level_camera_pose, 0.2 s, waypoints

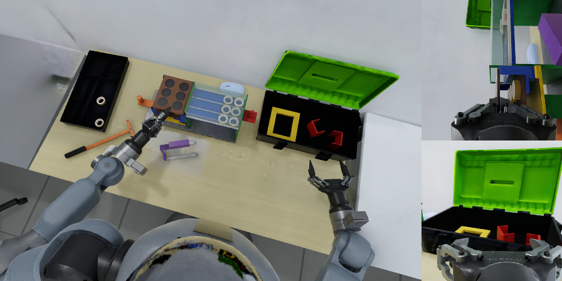R 403 831 198, -2 26 97, 100 0 2, 103. L -150 794 376, 63 0 77, 0 100 0, 5. Camera 948, 0 95 31, 100 0 0
R601708300498526597600500502103 L463698344563500577500600500005

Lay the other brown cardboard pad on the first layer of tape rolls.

L462702344563500578500600500000
